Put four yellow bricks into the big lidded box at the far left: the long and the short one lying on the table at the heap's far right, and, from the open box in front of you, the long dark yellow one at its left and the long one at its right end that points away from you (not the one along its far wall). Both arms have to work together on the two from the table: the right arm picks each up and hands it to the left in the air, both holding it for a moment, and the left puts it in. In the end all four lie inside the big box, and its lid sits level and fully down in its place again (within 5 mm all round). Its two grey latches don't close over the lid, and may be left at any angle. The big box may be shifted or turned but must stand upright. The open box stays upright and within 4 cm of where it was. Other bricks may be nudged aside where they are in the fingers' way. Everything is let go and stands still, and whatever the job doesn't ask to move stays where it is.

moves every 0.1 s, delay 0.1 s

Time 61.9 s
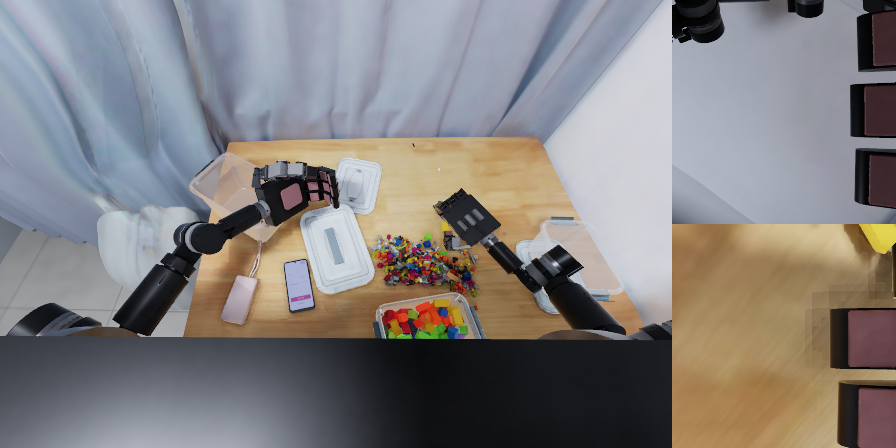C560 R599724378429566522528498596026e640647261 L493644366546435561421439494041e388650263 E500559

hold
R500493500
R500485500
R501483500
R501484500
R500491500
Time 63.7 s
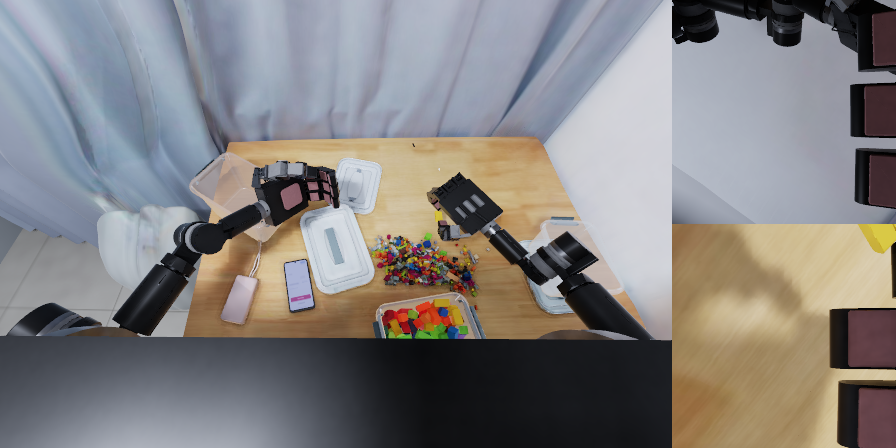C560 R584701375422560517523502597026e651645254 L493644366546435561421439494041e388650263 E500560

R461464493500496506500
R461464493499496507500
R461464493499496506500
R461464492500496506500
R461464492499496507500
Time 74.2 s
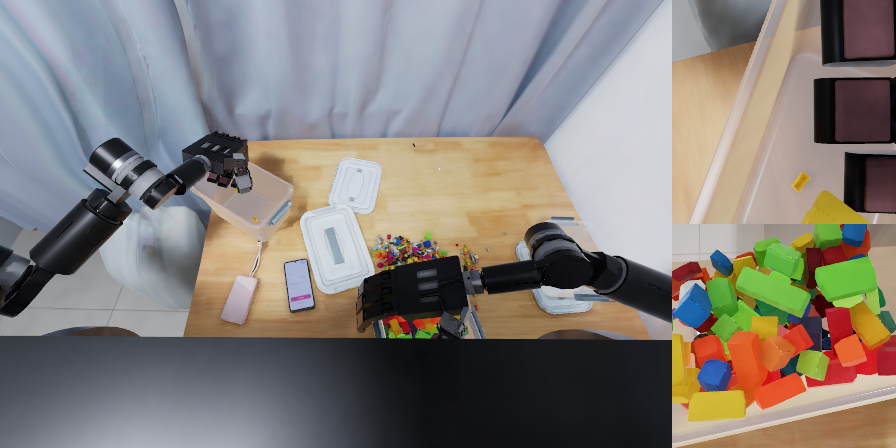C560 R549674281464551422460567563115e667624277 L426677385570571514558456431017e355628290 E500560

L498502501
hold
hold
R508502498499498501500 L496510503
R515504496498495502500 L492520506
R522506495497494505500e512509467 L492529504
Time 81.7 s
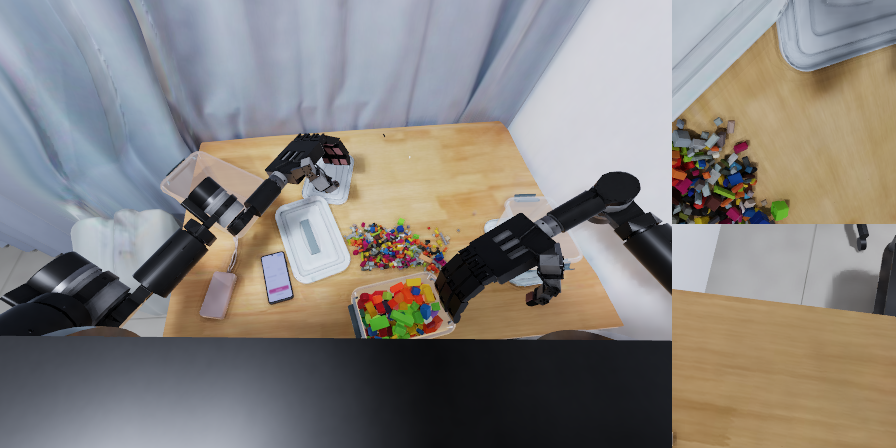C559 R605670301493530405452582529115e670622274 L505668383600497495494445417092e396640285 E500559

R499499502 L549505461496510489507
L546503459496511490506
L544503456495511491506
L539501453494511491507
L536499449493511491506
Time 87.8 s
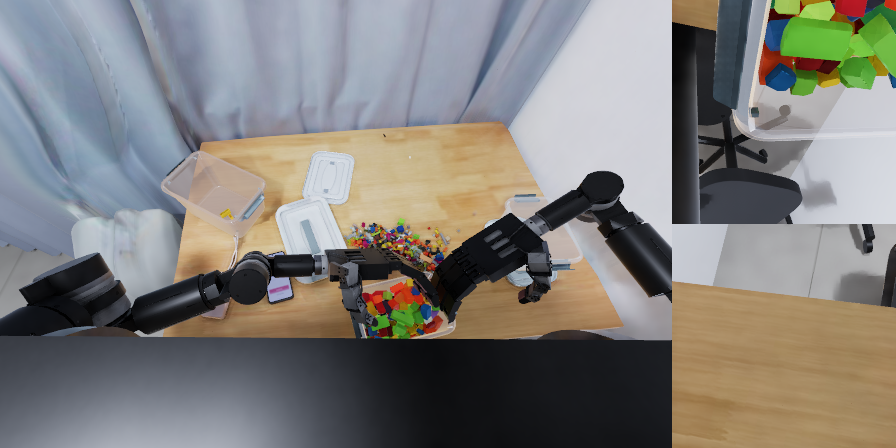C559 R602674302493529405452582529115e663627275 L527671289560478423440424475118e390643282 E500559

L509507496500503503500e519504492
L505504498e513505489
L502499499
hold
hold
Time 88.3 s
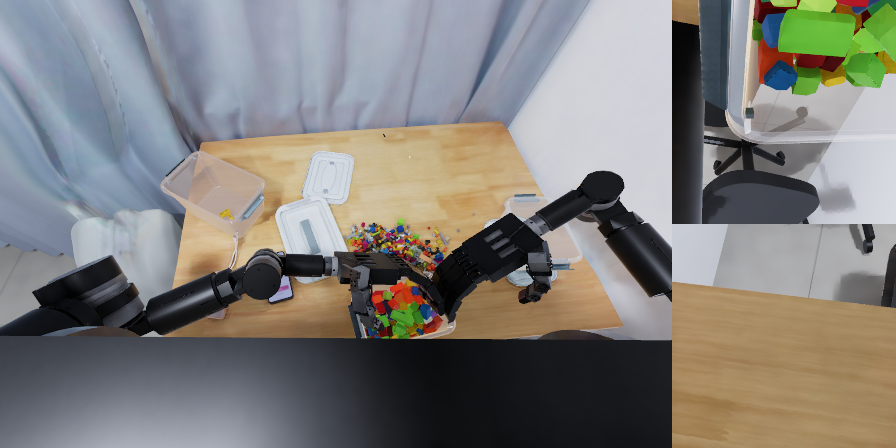C559 R602674302493530405452582529115e663627275 L529673288558480421442422477118e397643280 E500559

L500501500
L500502500
L501502500e507506486
L501502500e510508482
L501501500
L501502500
L501502500e509505486
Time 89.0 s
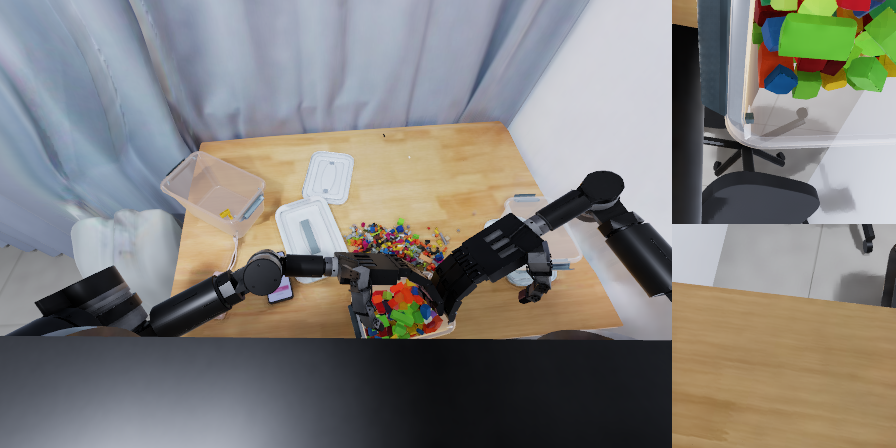C559 R602674302493530405452582529115e663627275 L530674288558480421442422477118e399645276 E500559

L500503500e511506482
L501502499
L501502499
L501502500
L501502500499500499500e506502491
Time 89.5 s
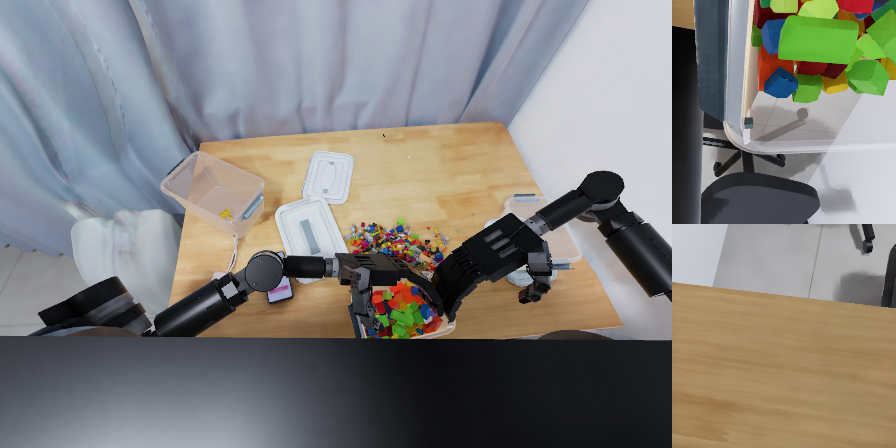C559 R602674302493530405452582529115e663627275 L530675288558480421442422477118e402646272 E500559

Le507503489
L501501500
L500503500
L500502500
L500502500
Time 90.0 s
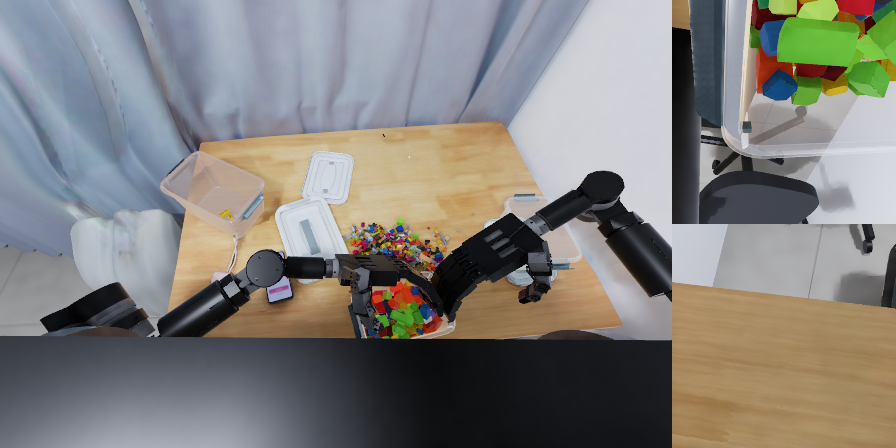C559 R602674302493530405452582529115e663627275 L530676288558479421442422478118e404647269 E500559

L500502500
L500502500
L500500500
L500500500
hold
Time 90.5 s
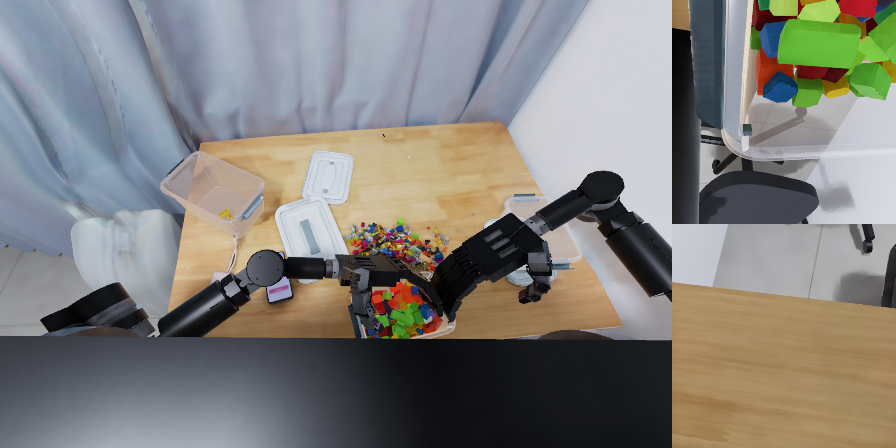C559 R602674302493530405452582529115e663627275 L530677288558479421442422478118e404647269 E500559

hold
L499500499
hold
L498499499
L498499499501500500500
L499501500
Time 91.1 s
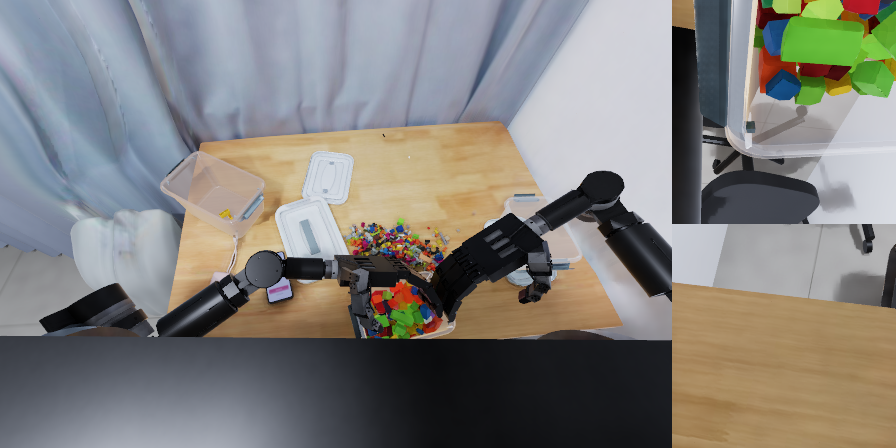C559 R602674302493530405452582529115e663627275 L529677287558479421442422478118e404647269 E500559

L500502500e503502494
L500503500e503502494
L500502499
L499502500
L500502500
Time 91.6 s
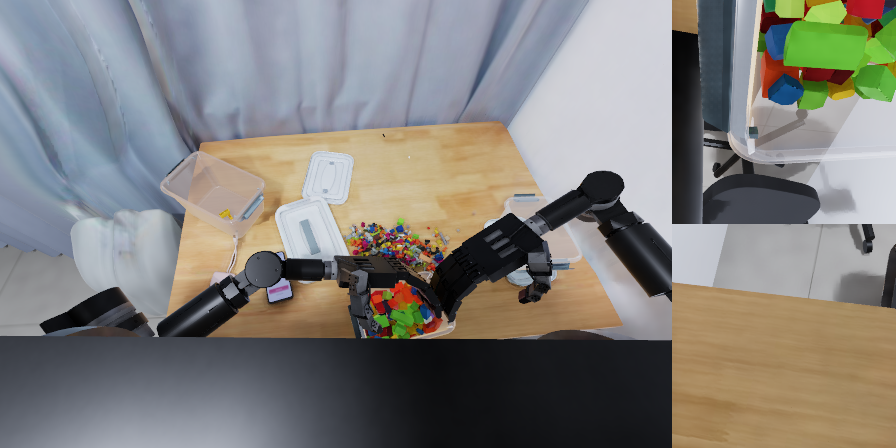C559 R602674302493530405452582529115e663627275 L529678287558479421442422477118e404647267 E500559

L500502500
hold
hold
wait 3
R499502500501500500500 L500501500
R499503500 L501501499
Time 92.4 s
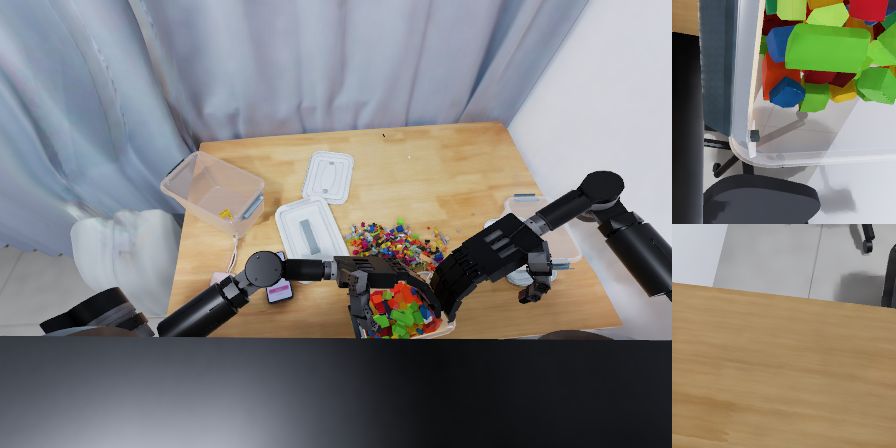C559 R602674302493530405451582529115e663627275 L529678287558479421442422477118e404647267 E500559

hold
R500502500 L500501500500499501500
R500503500 L500501500
R500500500 L500500500
R500500500
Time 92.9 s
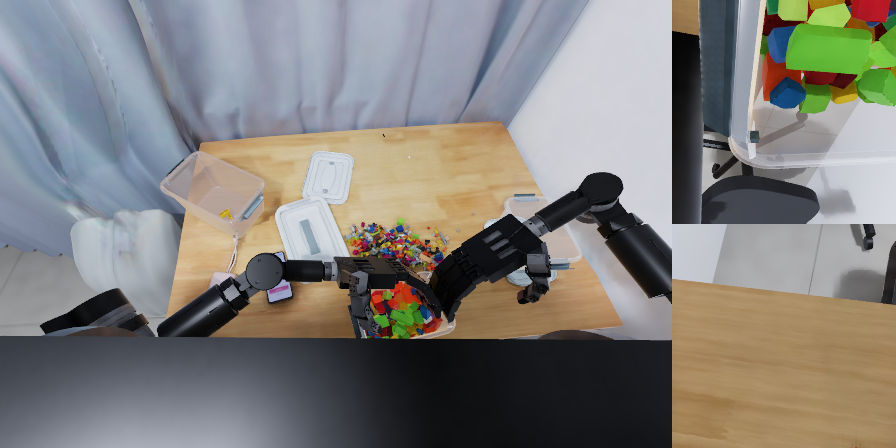C559 R602675302493530405451582530115e663627275 L529679287559480422442422477118e405647267 E500559

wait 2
R499500500 L500501500
R498501499
R498501499
R498500500
R498501500 L500501499
R498501499
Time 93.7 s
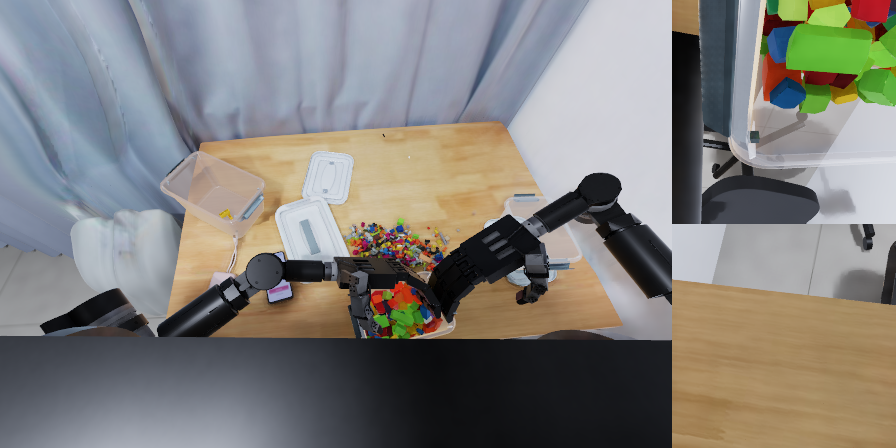C559 R601675302493530405452582530115e663627275 L529679287559480422442422477118e405647267 E500559

hold
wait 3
R500501500
R501502501
R501501501499500500500
R501501500
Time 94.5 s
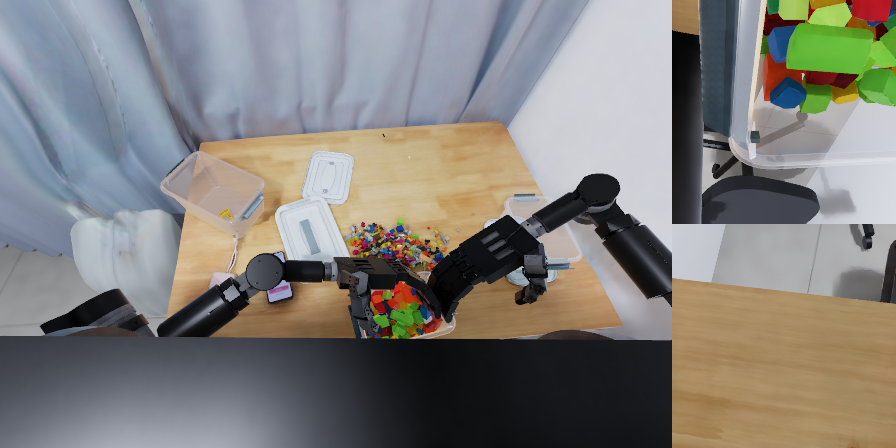C559 R601676302493530405452582530115e663628275 L529679287559480422442422477118e405648267 E500559

R500502500
R500502500
R500502500
R500503500
R500502500
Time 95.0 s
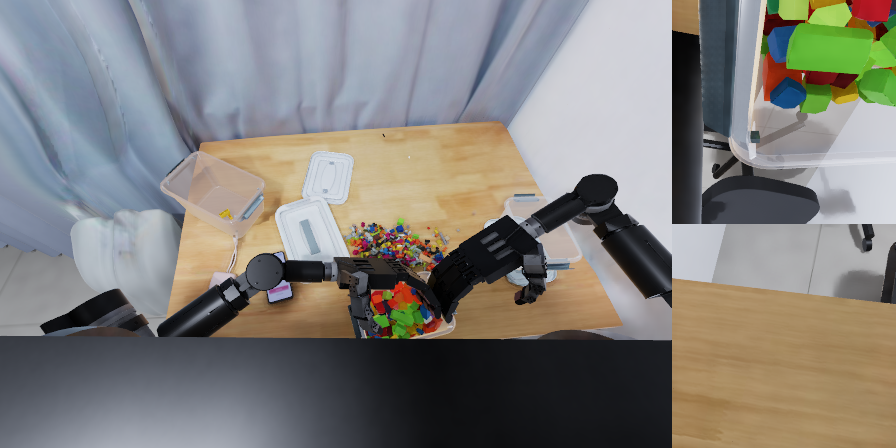C559 R601677302493530405451582529115e662628275 L529679287559480422442422477118e405647267 E500559

hold
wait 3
R501501500 L500500501500501499500
R501502500500499501500 L500501502500502499500
L499501503500502499500
R500501500499500501500 L499500503500502499500
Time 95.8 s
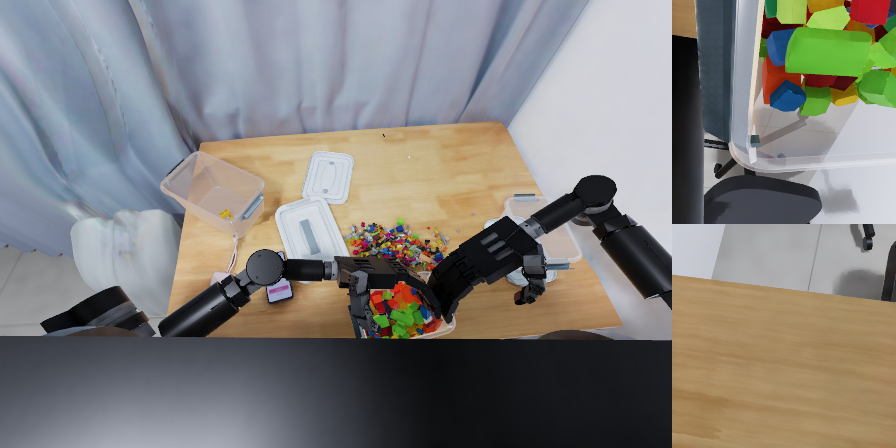C559 R601677302493530405451582529115e662628275 L529679287557479421441422478118e405647268 E500559

R500502501 L499500502500502499500
R500502501500499501500 L499501502
R501501500 L499501503500502499500
R501501500500500502500 L499501503
L500500503499501499500
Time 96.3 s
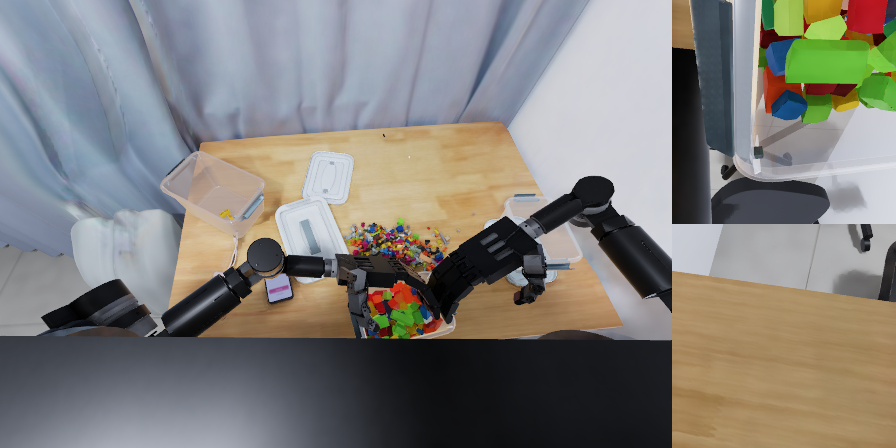C559 R601678302493529405449581528115e661628276 L528680288554479418439423480118e406646271 E500559

R500501500499499501500 L499501502500502498500
hold
hold
hold
hold
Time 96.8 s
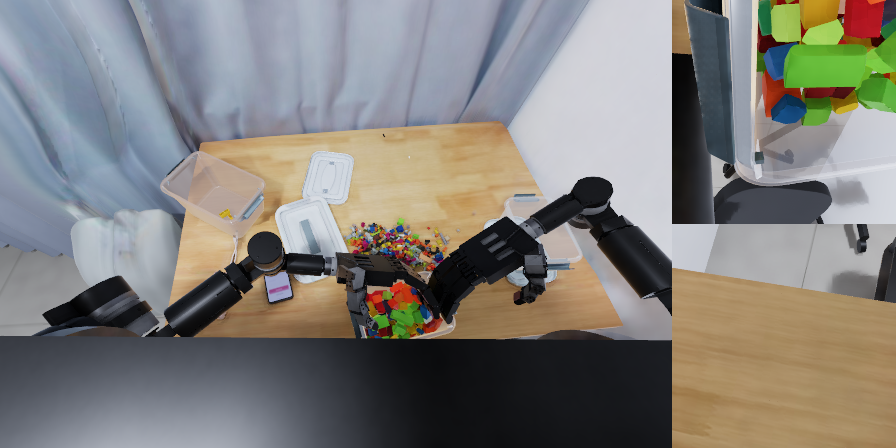C559 R601678302494528404447580527115e661628276 L528680289552478417437424481118e407645272 E500559

R500498500 L500498500
R500496500 L500495500
R500494501 L500493500
R500492501 L500492500
R499488500 L499489500
R498484500 L498485500
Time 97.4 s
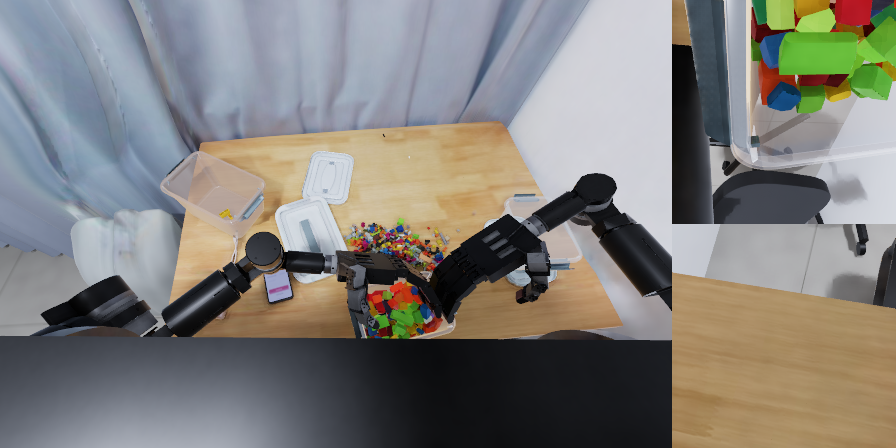C559 R601675302494528404447581527115e661628276 L528676289552477418437425481118e406645273 E500559

R498483500 L497483500
R498483500 L497483500
R498484500 L498486500
R499486500 L498487500
R500493500 L499493500
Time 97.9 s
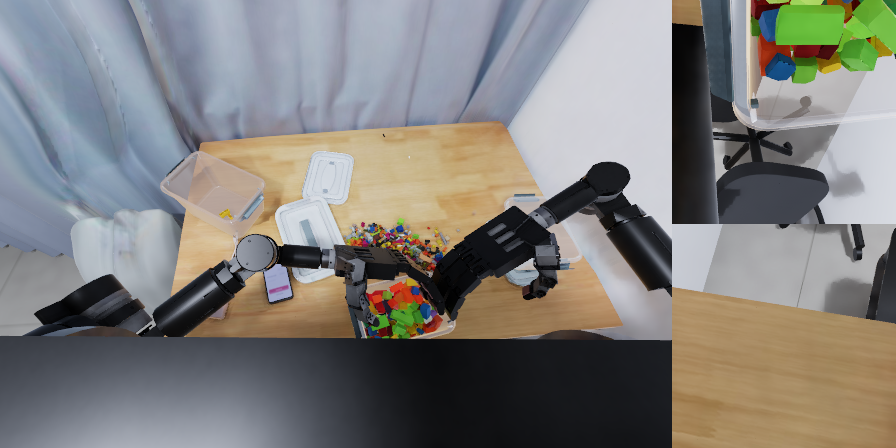C559 R600666302494528404447581527115e663626278 L527667289552477418437424481118e403645273 E500559

hold
hold
hold
hold
hold
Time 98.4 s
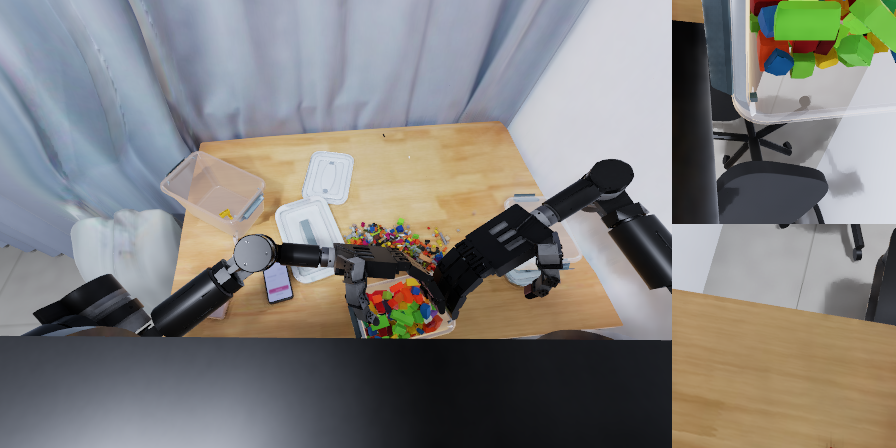C559 R600665302494528404447580527115e663625277 L527666289552477417437425481118e402645273 E500560

hold
R505494500500502503500 L496502499
R509488499500503506500 L493504498
R506484495500505509500 L490506497
R501480491500506511500 L488507497
R498482490500506510500 L490507498500500501500
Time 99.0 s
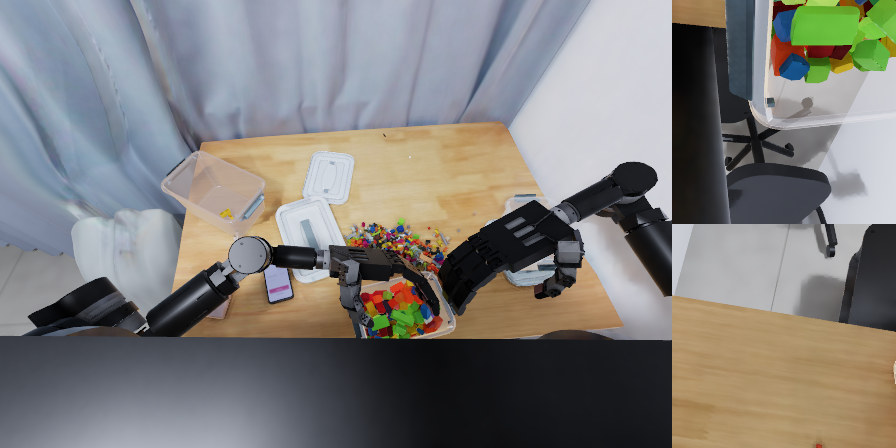C559 R602659301485527405440574531115e667625273 L523668288552478417437425481118e400646272 E500560

R495486491500506510500 L492505498
R497493495500503505500 L495503498
hold
hold
hold
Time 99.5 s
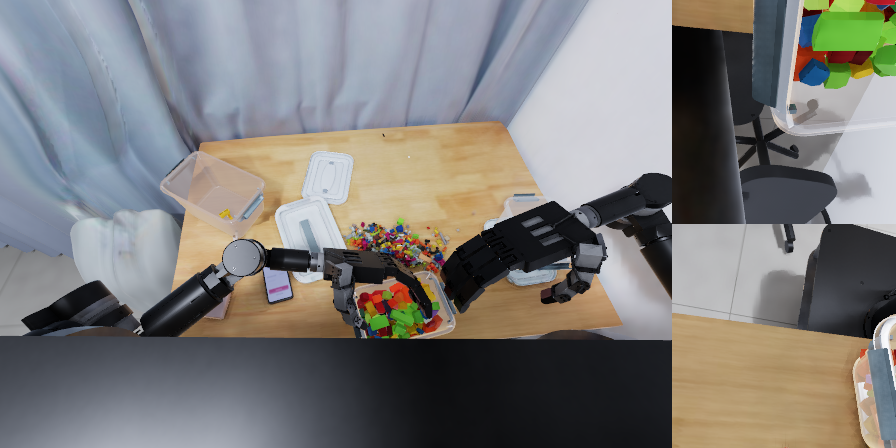C559 R601654298476525406435567535115e670626266 L521670287552478417438424481118e397647271 E500560

hold
L500495507499495499500
L501491513499489497500
L503493522499485494500
L505494530498482491500
L510498533497482490500
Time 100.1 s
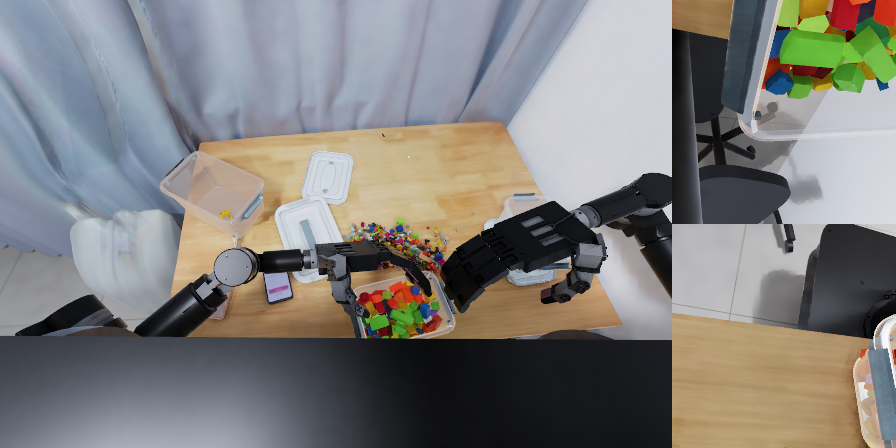C559 R601654298476525406435567535115e670626266 L522666296565473429437428470118e396649265 E500560

L514503534497484490500
L524503529496488492500
L532502524495491494500
L536501521496493496500
L539501519496494496500
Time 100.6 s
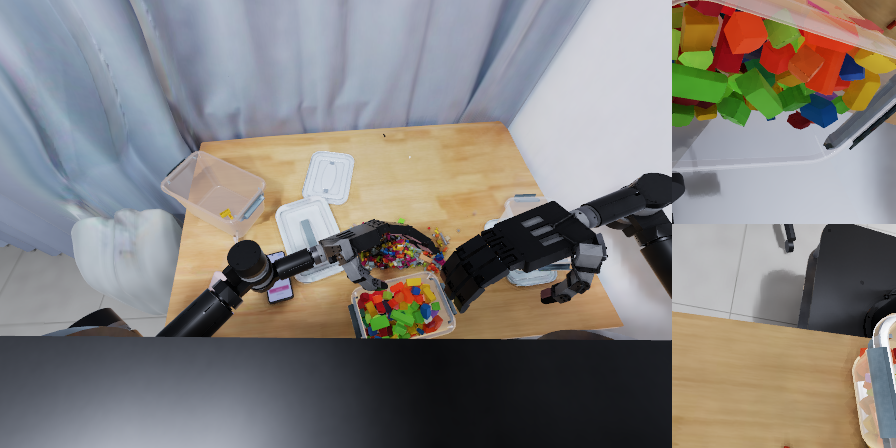C559 R601654298476525406435567535115e670626266 L534668312575460448436435458118e408648260 E500559

L540501519497494496500
L539500519496495496500
L532499515496496497500
L525498512497497497500
L513499506
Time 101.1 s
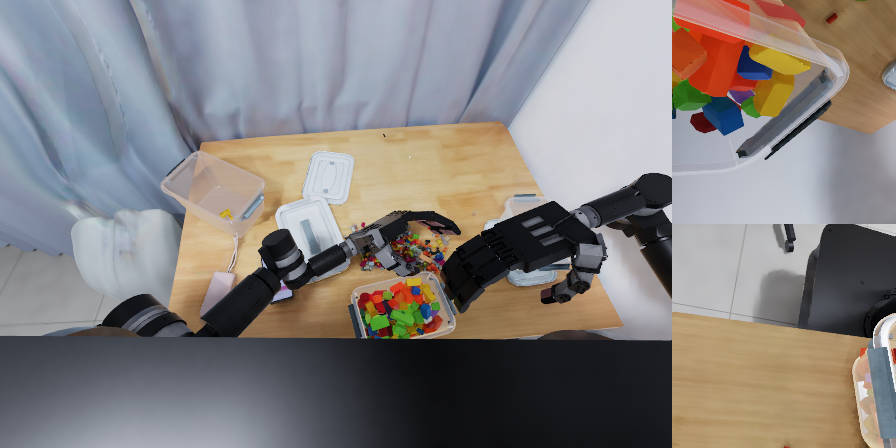C559 R601654298476525406435567535115e670626266 L553670322578453458437437454118e429638266 E500559

L503497502
hold
hold
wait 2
R501511504500498495500
R502522508499496490500
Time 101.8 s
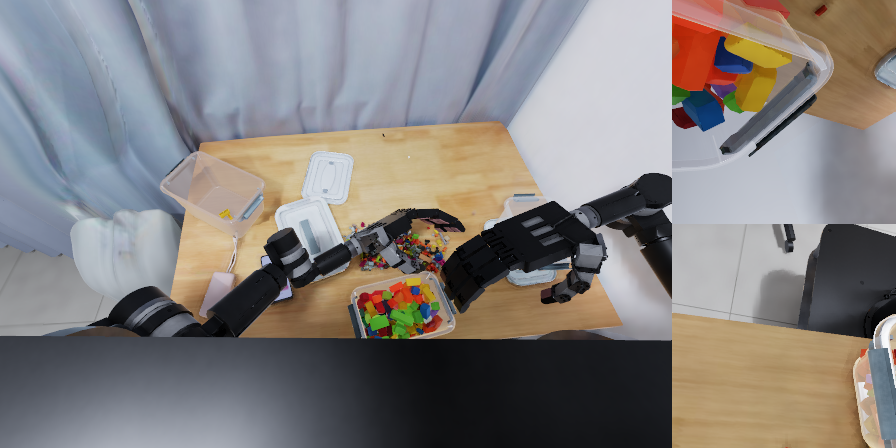C559 R601655298477526406436568534115e670626267 L556669322577452459437437455118e433635268 E500559

R501527511499495488500
R501530512500495487500
R500525508501496491500
R499520504501497495500
R499516502500499496500
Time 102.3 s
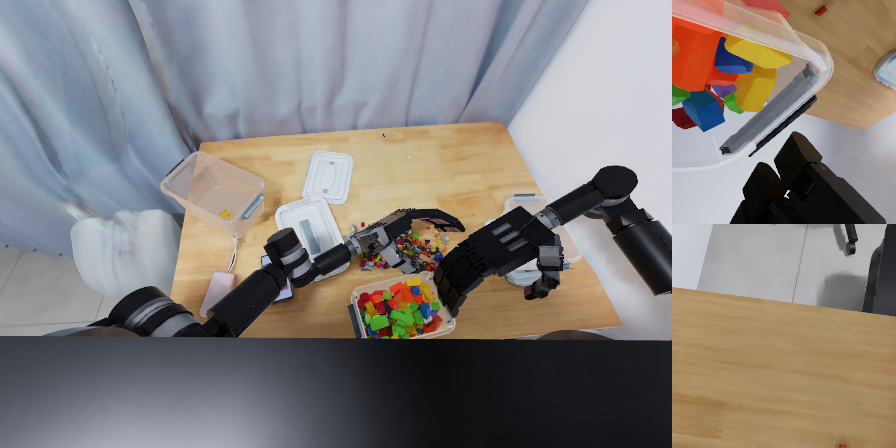C559 R602669303490529405448580530115e664626275 L556669323577452459437437455118e433635268 E500559

R499513501
R500507500
hold
Re496503500
Re496503500
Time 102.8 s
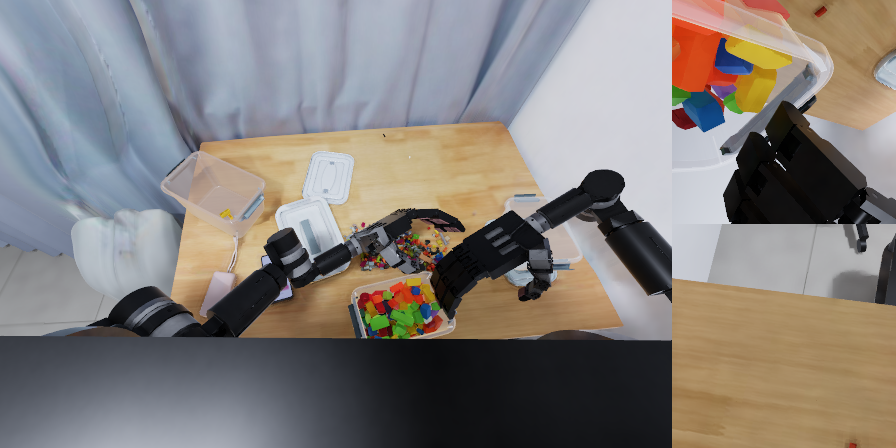C559 R602673303492529405450581529115e663627276 L556669323577452459437437455118e433635268 E500559

hold
hold
R500502500
R500503500
R500502500
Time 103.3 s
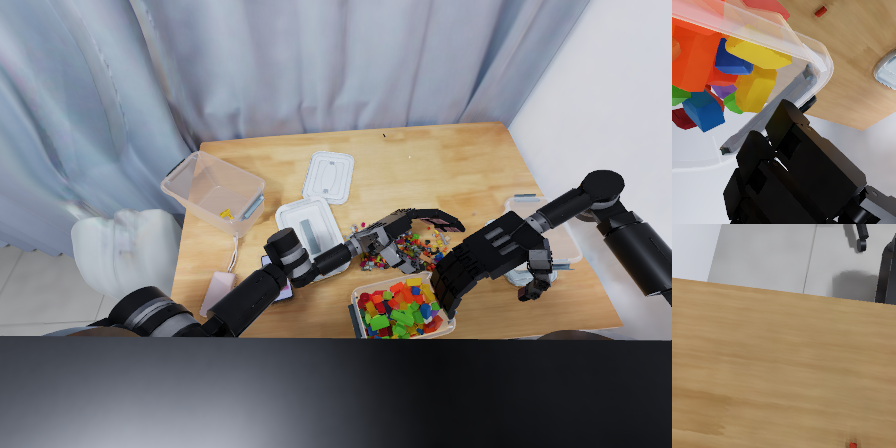C559 R602674303492529405450581529115e662628276 L556669323577452459437437455118e433635268 E500559

R500502500500499499500
R500503500
R500502501
R500502501
R500503500
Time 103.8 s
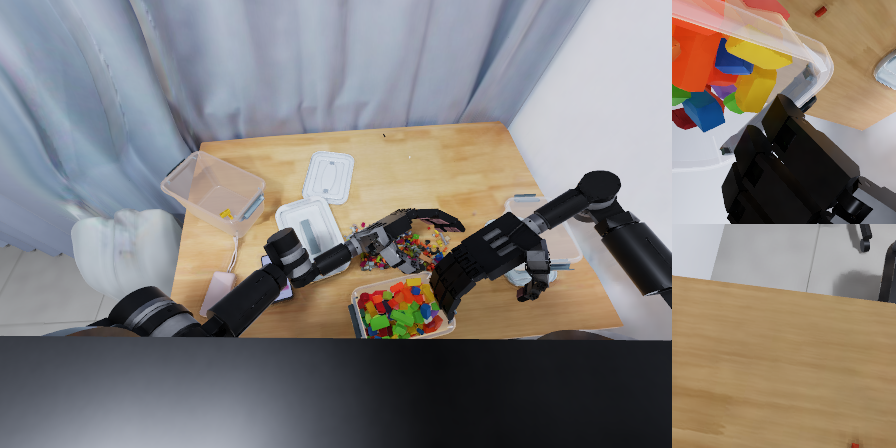C559 R602675304493529405450582529115e661628276 L556669323577452459437437455118e433635268 E500559

R500500500
R500500500
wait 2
R499496500 L500500500500500500491
R497491499 L500500500500500500491
R497495498500501502500
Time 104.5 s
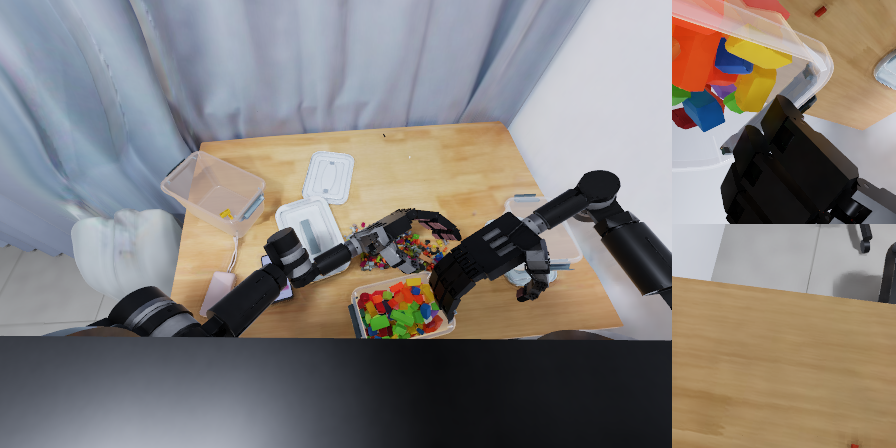C559 R601674303493529405450582529115e661628276 L556669323577452459437437455108e433635268 E500559

R498500497499502504500
R499502496499502505500
R499502497499502505500
R499501496498502505493
R498501496499502505493
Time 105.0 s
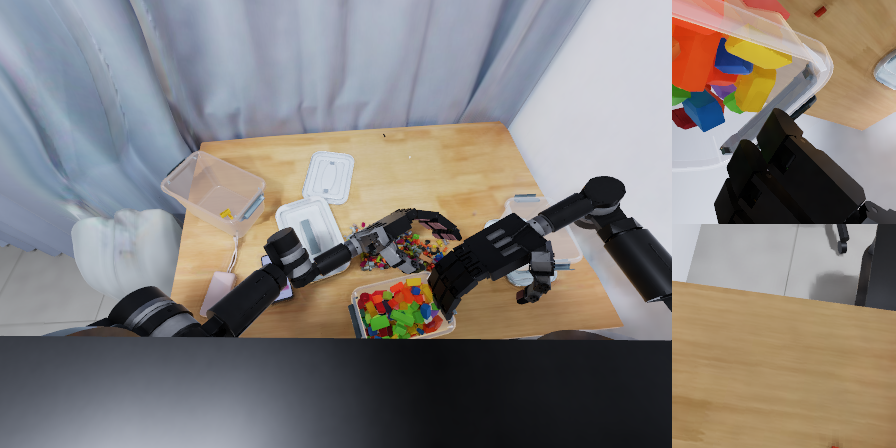C559 R600674302487527404445578529111e662629273 L556669323577452459437437455108e433635268 E500559

R499501498
Le496503500
Le496503500
hold
hold
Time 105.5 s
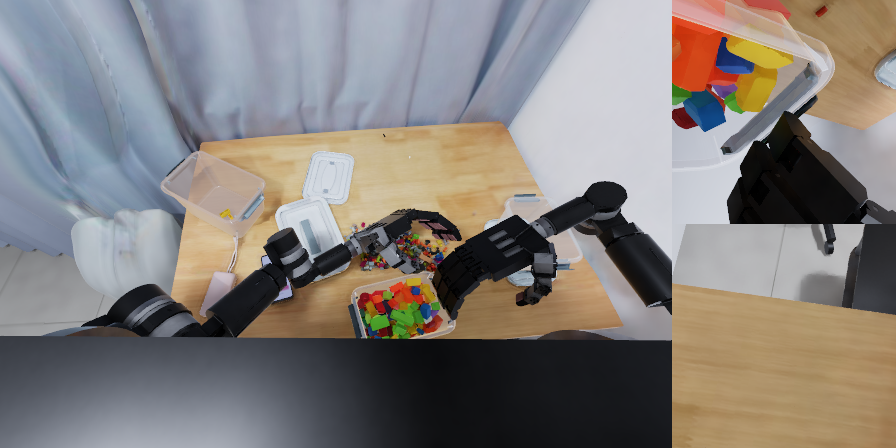C559 R600674301485526405443576530108e662630271 L556669322577452459437437455108e432636269 E500559

hold
R500501500
R500502499500501501500
R500502499
R500502499
R499502499499500501500
R500503499
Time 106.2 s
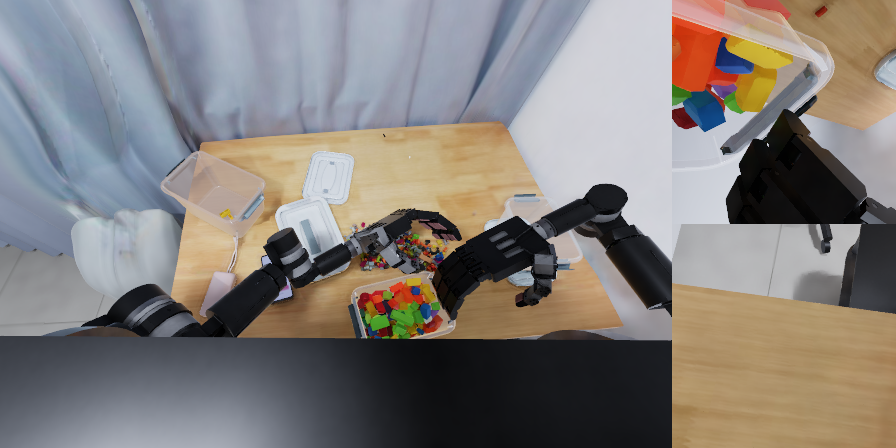C559 R600675301484525405442576530108e662630271 L556669322577452459437437455108e432636269 E500559

R500503499500501501500
R499502499
R500502499499500501500
R500502499
R499502499500501501500
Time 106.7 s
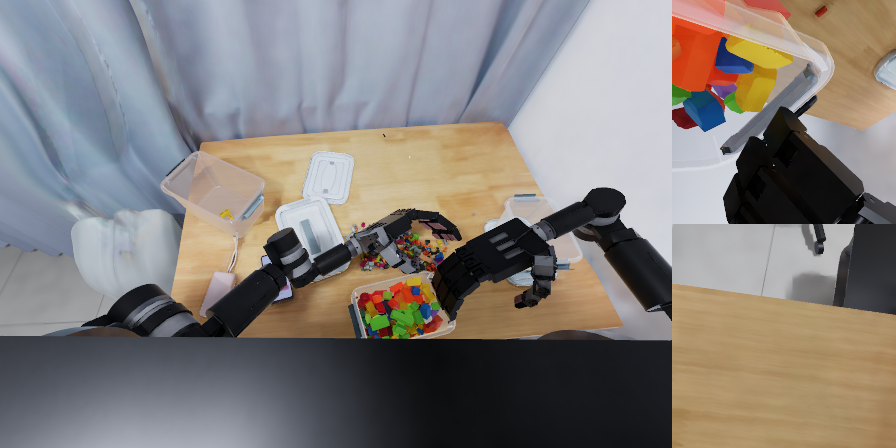C559 R600676300483524405441575530108e662631270 L556669322577452459437437455108e432636269 E500559

R500502499
R500502499499500501500
R500502500499500502500
R500503499
R500502499
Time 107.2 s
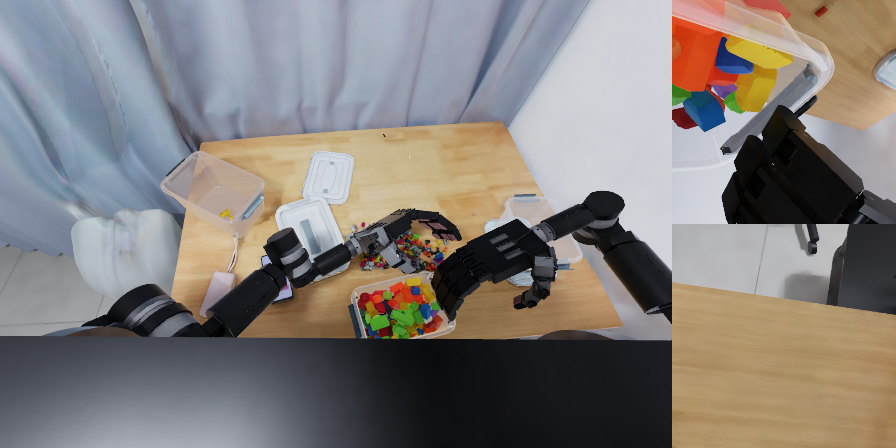C559 R600677300481523405439573530108e662631269 L556669322577452459437437455108e432636269 E500559

R499502499
R499503499500501501500
R500502499
R500502500
R500503500
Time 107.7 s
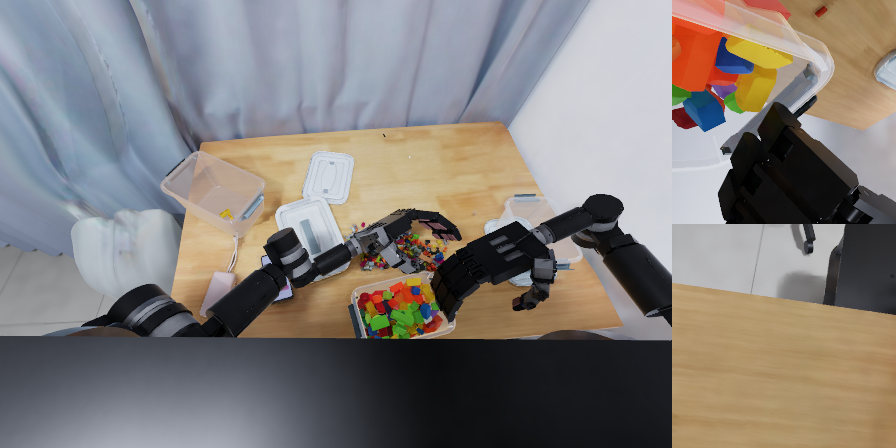C559 R599678300480523405439573530108e662632268 L556669322577452459437437455108e432636269 E500559

R500502499500500501500
R500502499
R500503500
R500503500
R500502500
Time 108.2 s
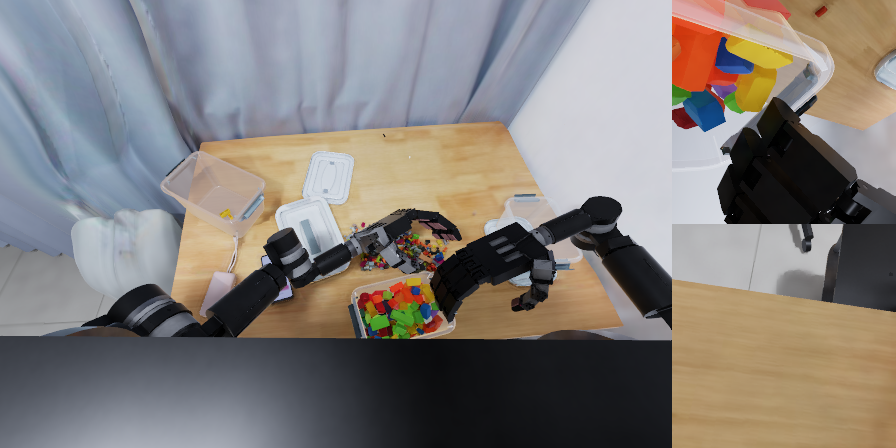C559 R599680300480523405438572531108e661632268 L556669322577452459437437455108e432636269 E500559

R500502500
R499501499
R498501499
R498501500
R498500500
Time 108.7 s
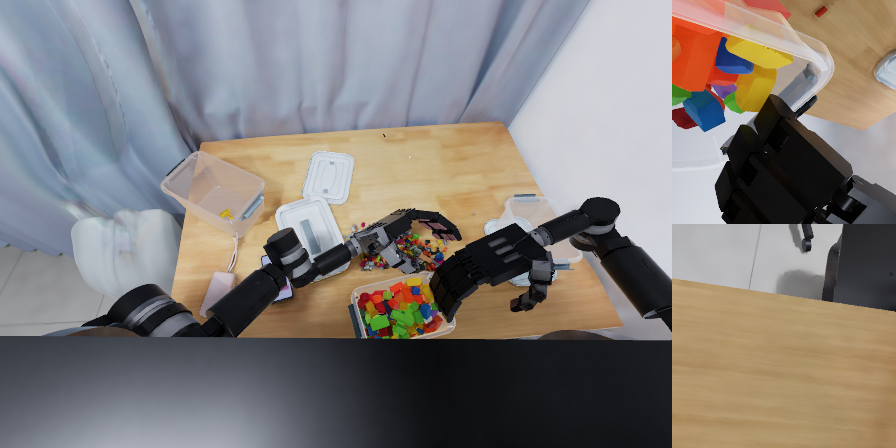C559 R599680299480523405438572530108e661632268 L556669322577452459437437455108e432636269 E500559

R497501499
R497501499
hold
hold
hold
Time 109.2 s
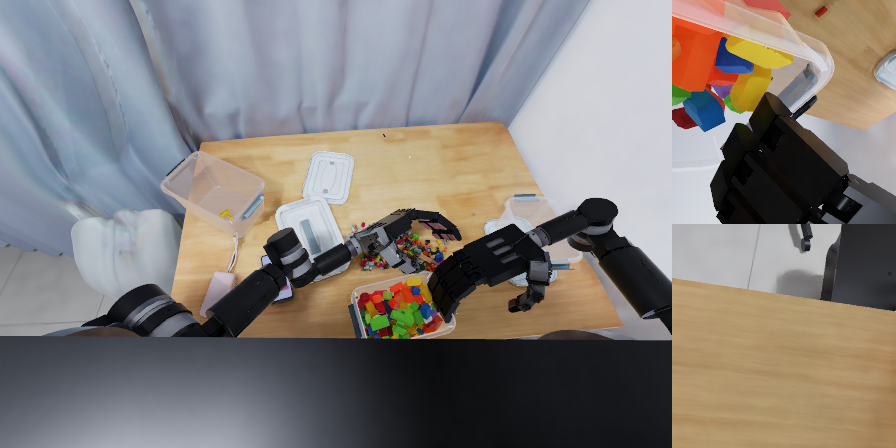C559 R598680299480523405438572530108e661633268 L556669322577452459437437455108e432636269 E500559

hold
R503500498
R506500496
R506501494
R504502493
R501501495
R499501497
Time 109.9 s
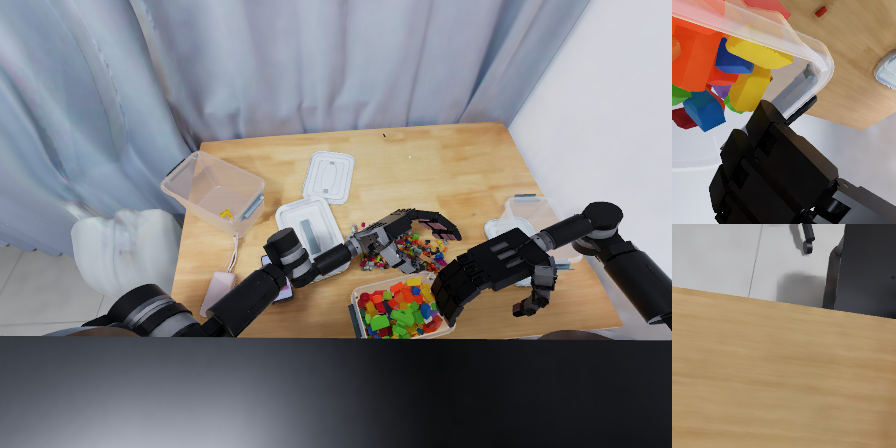C559 R600681297480523405438572530108e662633266 L556669322577452459437437455108e432636269 E500559

R498501498
R497501499
R498501499
hold
hold
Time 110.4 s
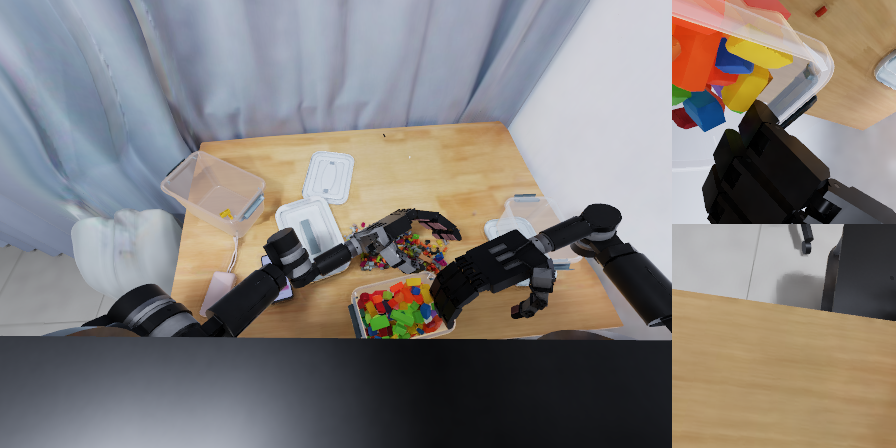C559 R599681296480523405438572530108e662633265 L556669322577452459437437455108e432636269 E500559

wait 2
R500500501499500500500
R500500502
R500500503499500501500
R500500503
R500500502498500500500
R500500502
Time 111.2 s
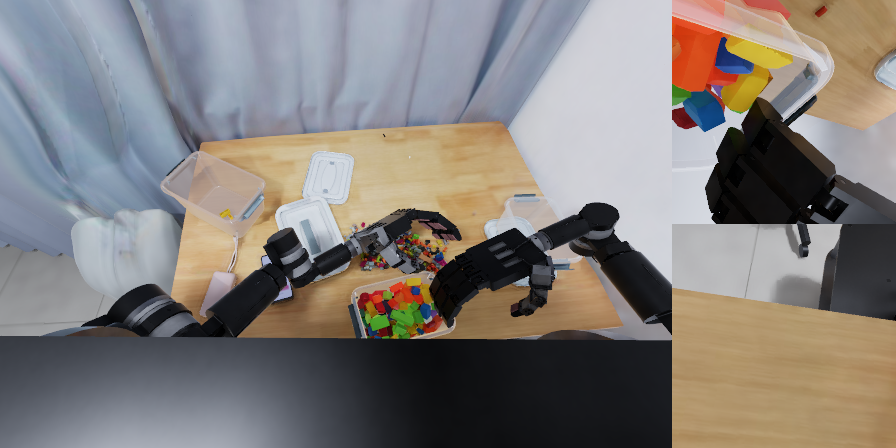C559 R599681297480520404437573529108e661633266 L556669322577452459437437455108e432636269 E500559

R500500503
hold
R500500501499500501500
R500500502
R499501502499500500500
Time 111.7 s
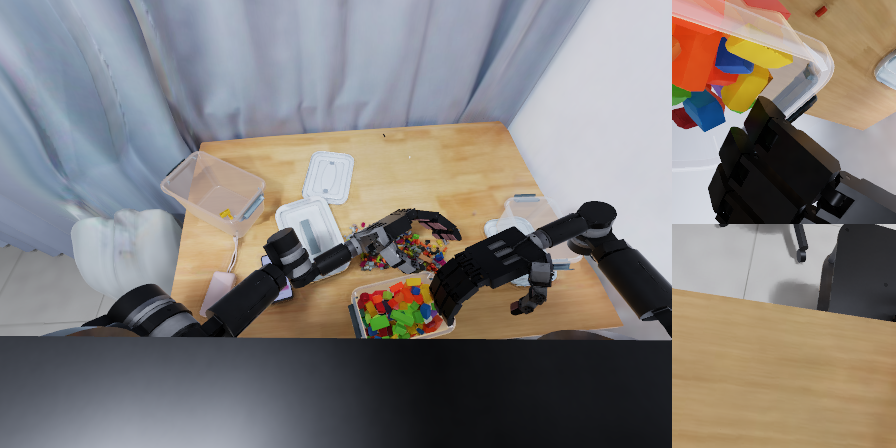C559 R599681298479519404437573528108e660633268 L556669322577452459437437455108e432636269 E500559

R499501502
R500500502498500500500
R500500502
R499500503
R500501502499501500500
